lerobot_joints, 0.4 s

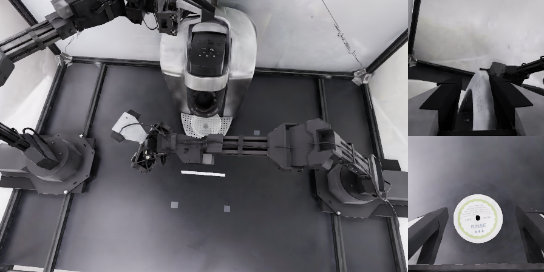R joints -1 46 -35 -14 52 28, 56 172 76, 19 44 -88, 92 -39 0, 60. L joints 46 4 1 90 -49 -104, 265 3 404, -5 -100 -5, -95 3 30, 24. Camera -160 -18 786, 36 3 -93, 7 -100 0
{"right_j1.pos": -1.4, "right_j2.pos": 46.4, "right_j3.pos": -35.0, "right_j4.pos": -14.2, "right_j5.pos": 52.5, "right_j6.pos": 27.9, "right_grip.pos": 99, "left_j1.pos": 46.1, "left_j2.pos": 3.8, "left_j3.pos": 1.2, "left_j4.pos": 89.9, "left_j5.pos": -49.5, "left_j6.pos": -103.6, "left_grip.pos": 40}

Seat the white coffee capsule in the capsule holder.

{"right_j1.pos": -1.4, "right_j2.pos": 46.4, "right_j3.pos": -35.0, "right_j4.pos": -14.4, "right_j5.pos": 52.5, "right_j6.pos": 27.9, "right_grip.pos": 100, "left_j1.pos": 46.5, "left_j2.pos": 4.0, "left_j3.pos": 1.2, "left_j4.pos": 90.1, "left_j5.pos": -49.3, "left_j6.pos": -103.5, "left_grip.pos": 39}
